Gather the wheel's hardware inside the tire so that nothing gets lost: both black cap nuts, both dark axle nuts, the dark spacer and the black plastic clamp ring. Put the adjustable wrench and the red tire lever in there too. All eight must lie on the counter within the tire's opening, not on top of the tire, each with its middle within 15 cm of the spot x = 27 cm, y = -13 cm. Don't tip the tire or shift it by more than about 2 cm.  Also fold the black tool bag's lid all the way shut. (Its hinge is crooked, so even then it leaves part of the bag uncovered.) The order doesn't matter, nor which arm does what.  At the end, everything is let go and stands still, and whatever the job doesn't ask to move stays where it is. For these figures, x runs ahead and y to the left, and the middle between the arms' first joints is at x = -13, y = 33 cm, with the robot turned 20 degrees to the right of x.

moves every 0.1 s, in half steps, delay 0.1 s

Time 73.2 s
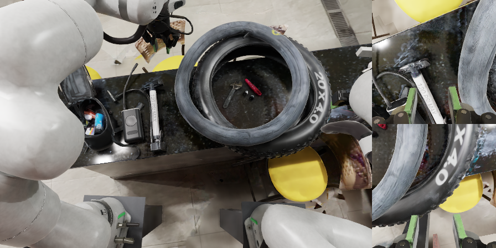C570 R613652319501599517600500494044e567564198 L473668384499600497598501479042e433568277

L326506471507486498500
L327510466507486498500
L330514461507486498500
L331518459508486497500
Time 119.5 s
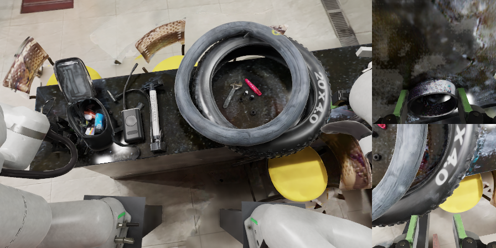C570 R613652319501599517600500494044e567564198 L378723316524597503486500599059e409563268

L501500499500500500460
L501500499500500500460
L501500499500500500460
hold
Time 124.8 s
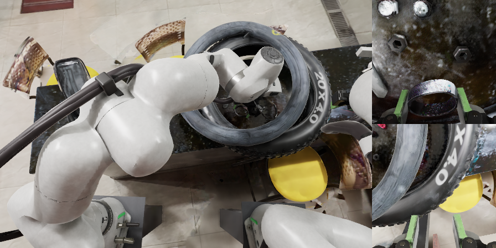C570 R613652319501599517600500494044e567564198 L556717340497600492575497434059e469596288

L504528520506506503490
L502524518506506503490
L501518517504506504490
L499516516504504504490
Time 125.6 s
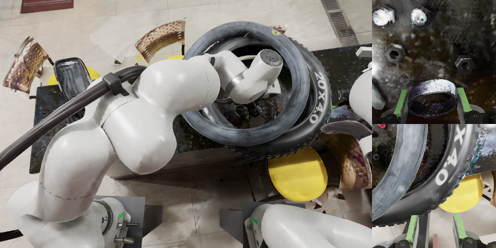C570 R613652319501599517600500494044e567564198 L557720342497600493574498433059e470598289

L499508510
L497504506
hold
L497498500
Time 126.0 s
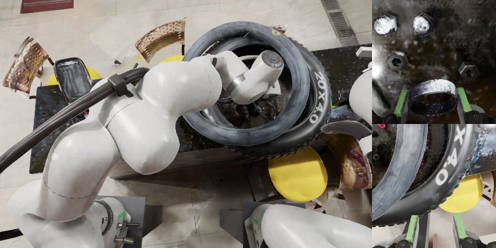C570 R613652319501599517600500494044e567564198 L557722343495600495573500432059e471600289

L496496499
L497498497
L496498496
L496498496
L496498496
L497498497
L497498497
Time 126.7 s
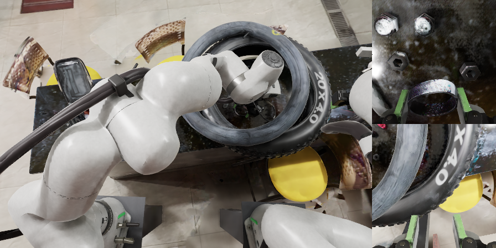C570 R613652319501599517600500494044e567564198 L557722343495600495573500432059e471600289

hold
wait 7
L499498499500500500514
L499498499500500500513
L499498499500500500513
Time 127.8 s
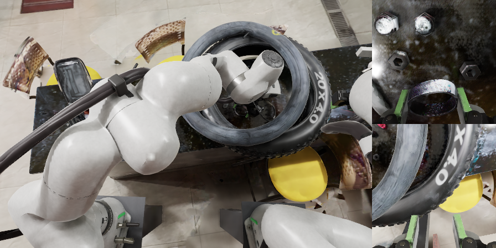C570 R613652319501599517600500494044e567564198 L557721343495600495573500432065e471600289

L499500499500500500507
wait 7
L499478499
L497454500
L486414501
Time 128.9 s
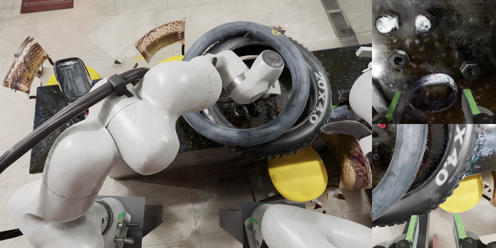C570 R613652319501599517600500494044e567564198 L557721343495600495573500432072e471599288

L473382500497502500500
L443358500496504502500
L416346499493504502500
L387354499492506503500
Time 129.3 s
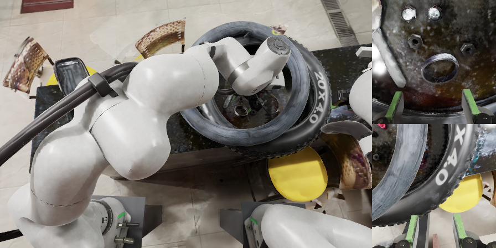C570 R613652319501599517600500494044e567564198 L553704345493600496572502431072e466591285

L367366497492508503500
L350388495490510505500
L342404491489510503500
L335422490489510503500
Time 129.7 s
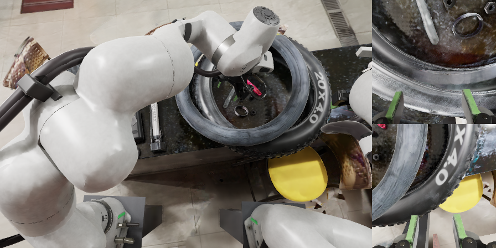C570 R613652319501599517600500494044e567564198 L530682348488599493569503427072e453576278

L331434492490512505500
L327448493490512505500
L324458494492512503500
L323470495492512503500
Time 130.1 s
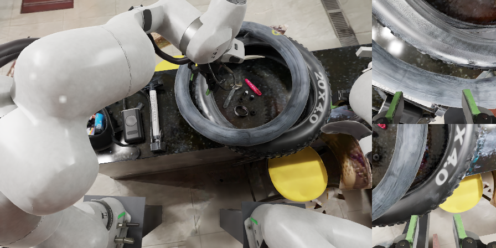C570 R613652319501599517600500494044e567564198 L507674349484598490565503424072e442568271

L323478495492512503500
L324490496492512503500
L326498498493514505500
L324512499493514505500
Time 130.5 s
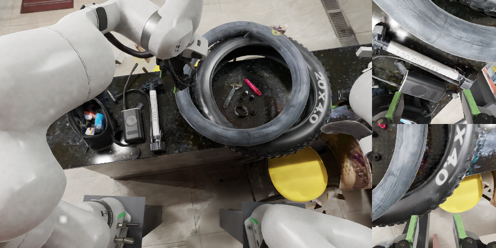C570 R613652319501599517600500494044e567564198 L479671349480597486561501420072e434563264

L325524502495514506500
L330540505496514504500
L338554508499514504500
L348574509500514503500
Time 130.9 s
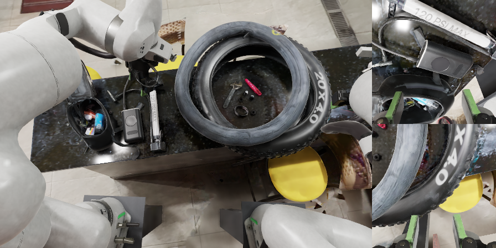C570 R613652319501599517600500494044e567564198 L451675348474595482556499417072e428561260

L355590508500514503500
L374608507501514501500
L390622508501512501500
L421620509501510501500
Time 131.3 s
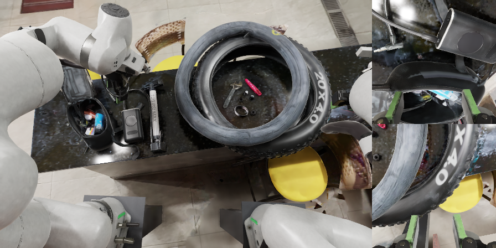C570 R613652319501599517600500494044e567564198 L428687347471594481552499415072e424561261

L444612511503508500500
L470592515501506499500
L482574519504506498500
L491552522
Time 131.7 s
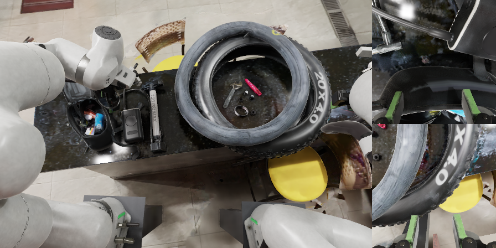C570 R613652319501599517600500494044e567564198 L418703345470593481550498413072e424563268

L495538523
L498524523
L500514524
L500510524
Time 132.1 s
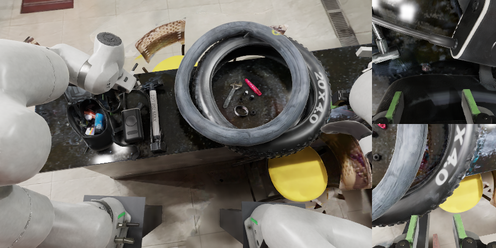C570 R613652319501599517600500494044e567564198 L418707345470593481548498413072e424564272

L500508524
L498508523
L500508521
L499508518
L501506514
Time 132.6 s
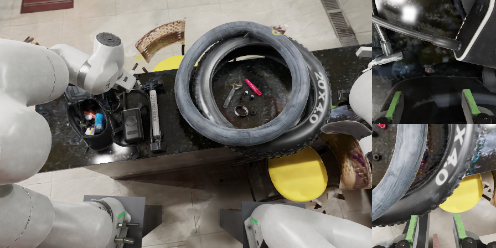C570 R613652319501599517600500494044e567564198 L417708346470594483548499412072e424565272

L502504510
L500502508
L502500507
L500498506
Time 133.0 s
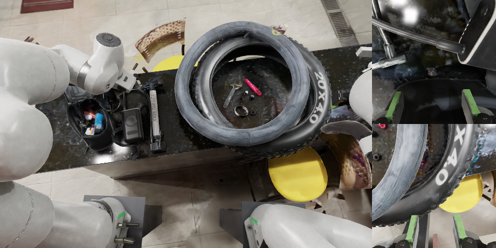C570 R613652319501599517600500494044e567564198 L417709347470594484548500412072e424565273

hold
hold
hold
hold
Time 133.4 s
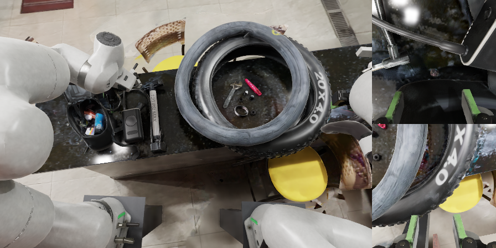C570 R613652319501599517600500494044e567564198 L417709348470594484548500412072e424565273

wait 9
L497510494497500500464
L495522490497502500464
L490538488500502500467
L487546488500502500477
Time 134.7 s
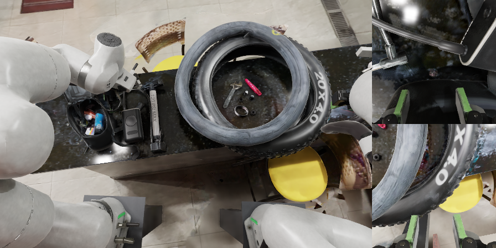C570 R613652319501599517600500494044e567564198 L417710347470594483548500412054e424566274

L490544491501502499486
L490542493
L493538496
L493534496504500496500
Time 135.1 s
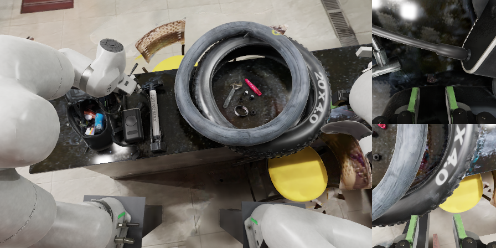C570 R613652319501599517600500494044e567564198 L415715346468593482547499412036e424567278

L497526497504500496500
L497524497506500497500
L497522497507500495500
L497524497507502495500
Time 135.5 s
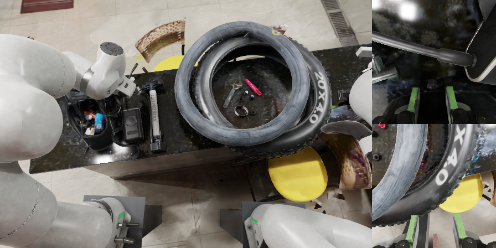C570 R613652319501599517600500494044e567564198 L414719346468593481547499412036e424569280

L497522497504502496500
L498520496504500496500
L500516497504500496500
L500512500506500497500
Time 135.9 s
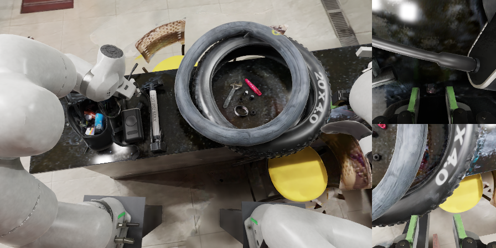C570 R613652319501599517600500494044e567564198 L414720345468593481547499412036e424569281

L500510500506500497500
L500508500506500497500
L500506500504500496500
L500506500504500496500
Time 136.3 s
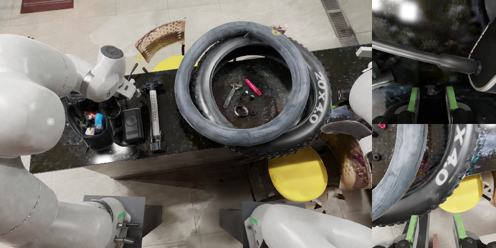C570 R613652319501599517600500494044e567564198 L413721345468593482547499412036e424570282

L501506499
L503504497
hold
hold
